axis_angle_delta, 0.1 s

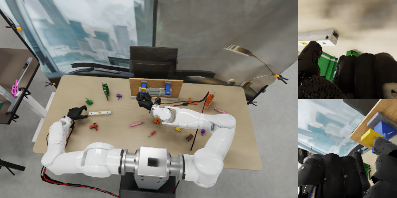R 489 79 264, 97 3 -23, 1 -100 -8, 33, tips -27 -129 205, -20 -168 199, -21 -125 110, -6 -125 109, 8 -117 98. L 409 508 47, 23 -67 -70, 94 33 0, 44, tips -25 117 208, -11 171 203, -19 123 108, -9 124 93, 8 116 92. Camera -135 20 1262, 50 2 -86, 7 -100 2

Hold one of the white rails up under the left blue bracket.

right gripper: 3.7; index: 0.0 0.1 0.0
left position: 0.1 0.0 -0.3; rotation: 0.84 0.19 0.51 0.6; gripper: 4.2
